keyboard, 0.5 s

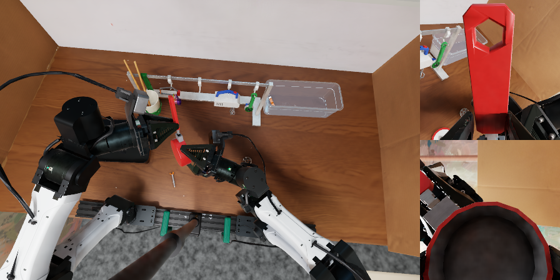R -64 540 161, -92 -25 32, -24 97 7, 76. L -87 468 209, 89 26 37, 46 -54 -70, 22. Camera 871, 1 94 34, 100 -1 0

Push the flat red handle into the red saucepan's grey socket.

R> x42 L> d1 f6 s3 x22
